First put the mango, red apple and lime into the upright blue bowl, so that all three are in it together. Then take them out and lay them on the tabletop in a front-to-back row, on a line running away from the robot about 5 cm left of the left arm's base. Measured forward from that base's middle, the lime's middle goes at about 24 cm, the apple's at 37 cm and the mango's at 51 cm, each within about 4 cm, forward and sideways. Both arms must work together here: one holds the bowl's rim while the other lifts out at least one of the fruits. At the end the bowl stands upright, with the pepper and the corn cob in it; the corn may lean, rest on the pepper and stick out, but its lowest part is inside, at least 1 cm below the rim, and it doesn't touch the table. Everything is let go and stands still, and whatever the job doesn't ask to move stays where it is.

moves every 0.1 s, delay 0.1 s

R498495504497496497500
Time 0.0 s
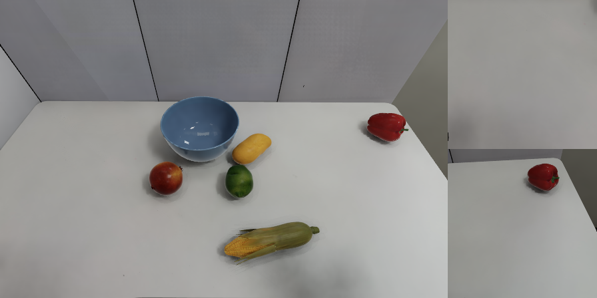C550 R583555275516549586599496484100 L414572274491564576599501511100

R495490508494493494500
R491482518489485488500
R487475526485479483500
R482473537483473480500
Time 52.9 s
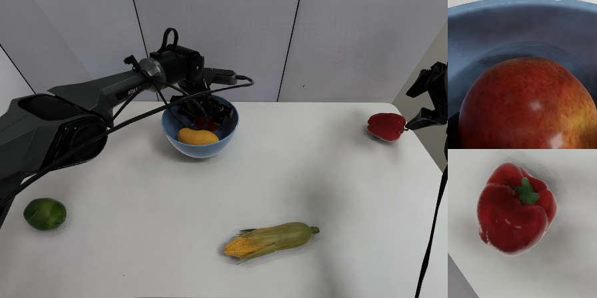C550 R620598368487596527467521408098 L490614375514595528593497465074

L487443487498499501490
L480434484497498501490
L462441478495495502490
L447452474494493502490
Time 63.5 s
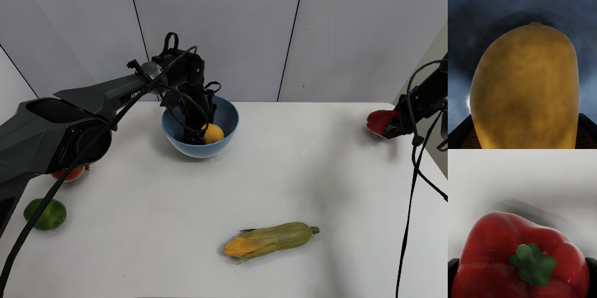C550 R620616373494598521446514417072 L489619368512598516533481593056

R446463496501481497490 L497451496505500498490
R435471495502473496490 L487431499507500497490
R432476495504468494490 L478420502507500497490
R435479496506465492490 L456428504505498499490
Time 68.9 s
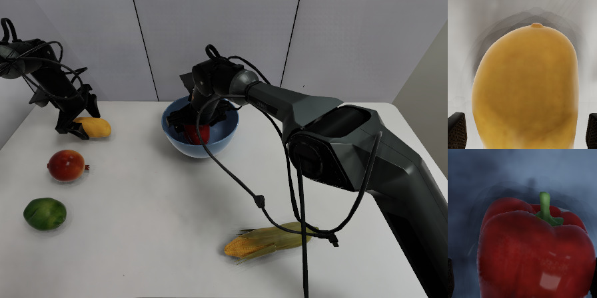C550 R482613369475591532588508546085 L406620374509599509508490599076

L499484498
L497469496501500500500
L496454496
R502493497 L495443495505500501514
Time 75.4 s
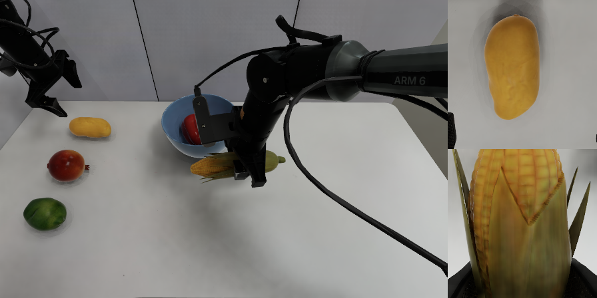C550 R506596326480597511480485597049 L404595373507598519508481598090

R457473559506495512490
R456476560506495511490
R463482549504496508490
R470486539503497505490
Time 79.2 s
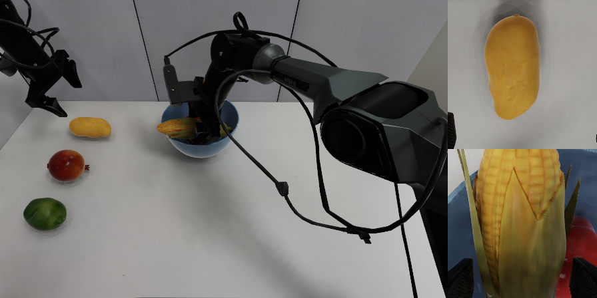C550 R484603357464592515474474593060 L404595373507598519508481598090

R511474496501501498500
R516462494501502497500
R514462485503507491530
R511467477504511485530
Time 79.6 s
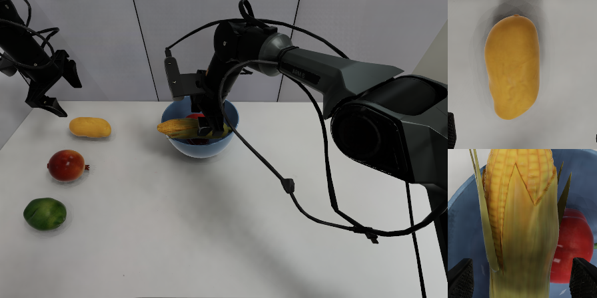C550 R487596356465592517475474593067 L404595373507598519508481598090

R506476475503510486516
R501484475502507490500
R502490484500504495500
R503494492500502497500
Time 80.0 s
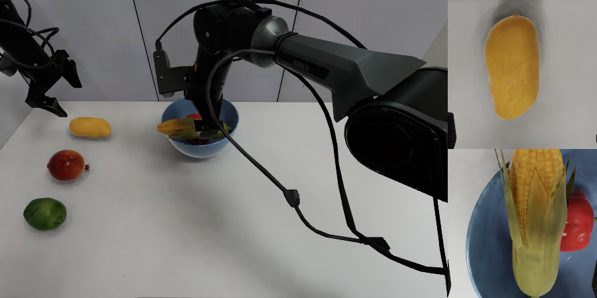C550 R488589349479595523480473594089 L404595373507598519508481598090

R504495497
R504495498
R503495498
R503495498
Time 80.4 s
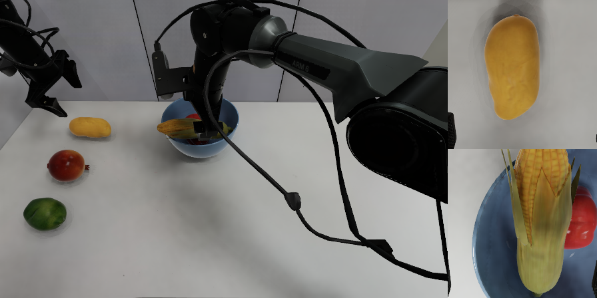C550 R488589348481595523481473594089 L404595373507598519508481598090

R502495498
R501496498
R500498499
hold
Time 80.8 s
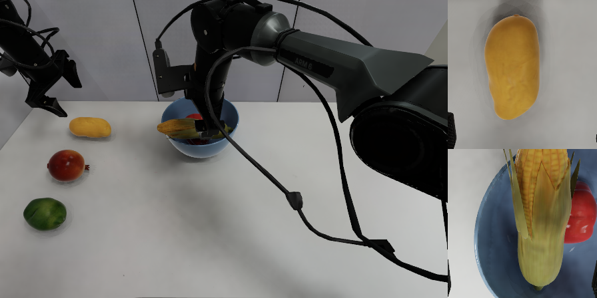C550 R489587348482595523481473594089 L404595373507598519508481598090

hold
hold
hold
hold
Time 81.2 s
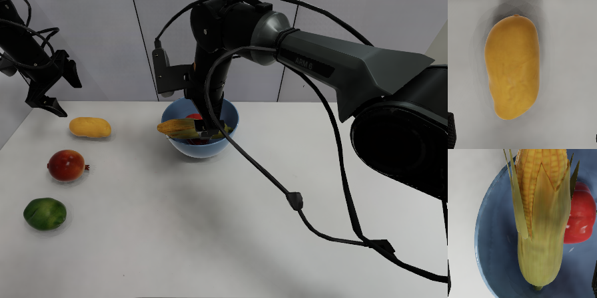C550 R489587348482595523481473594089 L404595373507598519508481598090

hold
hold
hold
hold
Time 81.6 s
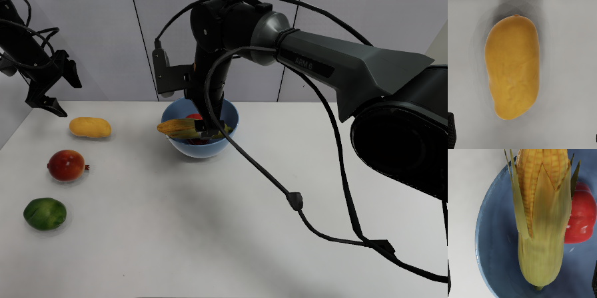C550 R489587348482595523481473594089 L404595373507598519508481598090

hold
hold
hold
hold
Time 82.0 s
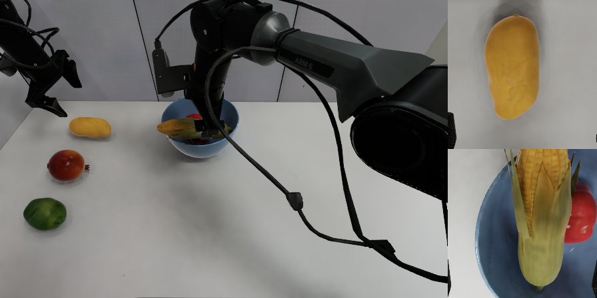C550 R489587348482595523481473594089 L404595373507598519508481598090

done
